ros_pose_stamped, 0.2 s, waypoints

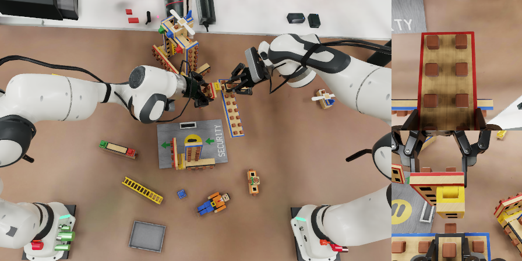R 522 -176 225, -5 72 -70, 97 21 15, 32. L 486 -92 237, 25 -68 -69, 97 21 15, 63. Camera -12 -4 1117, 35 -4 -93, 0 -100 4
right_pose: {position: {x: 0.5221, y: -0.1758, z: 0.2251}, orientation: {x: -0.554, y: -0.736, z: -0.295, w: 0.254}}
right_gripper: {position: 0.0319}
left_pose: {position: {x: 0.4861, y: -0.0920, z: 0.2371}, orientation: {x: 0.600, y: 0.697, z: -0.190, w: 0.343}}
left_gripper: {position: 0.0632}

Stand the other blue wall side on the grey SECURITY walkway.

right_pose: {position: {x: 0.5222, y: -0.1758, z: 0.2250}, orientation: {x: -0.553, y: -0.736, z: -0.296, w: 0.254}}
right_gripper: {position: 0.0004}
left_pose: {position: {x: 0.4882, y: -0.1000, z: 0.2327}, orientation: {x: 0.601, y: 0.697, z: -0.189, w: 0.343}}
left_gripper: {position: 0.0236}
